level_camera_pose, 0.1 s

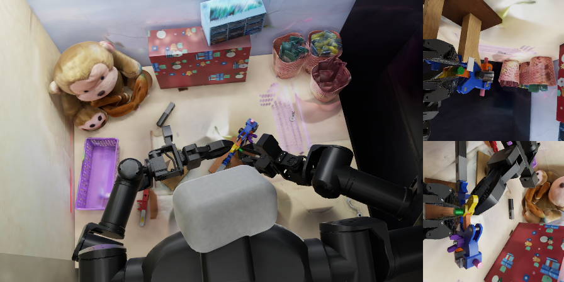R 82 1115 385, -57 67 47, 61 -5 79, 14. L 42 1120 407, 93 16 34, 12 -99 11, 21. Camera 1266, -2 93 35, 100 2 0
R521779346443567547561495579014 L511780352593516534512401511021

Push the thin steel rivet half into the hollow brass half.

R521779346443567547561495579000 L510780353593515534512401511021
